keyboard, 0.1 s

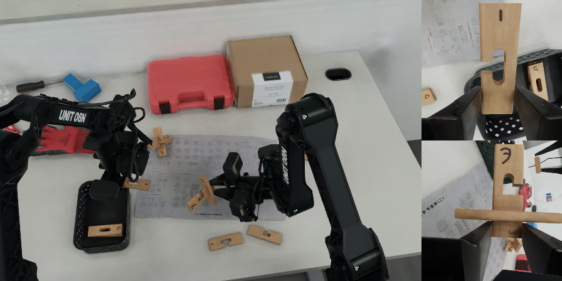R 8 828 420, -90 38 20, -29 -88 38, 29. L -227 807 429, 5 100 -6, -18 -5 -98, 28. Camera 949, 0 83 56, 100 0 0

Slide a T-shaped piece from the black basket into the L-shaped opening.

R> x29 L> d7 r3 w1 e1 x28
